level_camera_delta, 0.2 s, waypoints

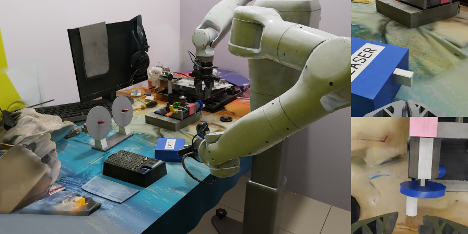R 124 419 1329, -1 100 -2, -79 0 61, 22. L 57 464 900, -22 41 89, 97 0 24, 0. Camera 522, 0 36 93, 100 1 0

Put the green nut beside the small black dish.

R474480488499500502502 L500500500
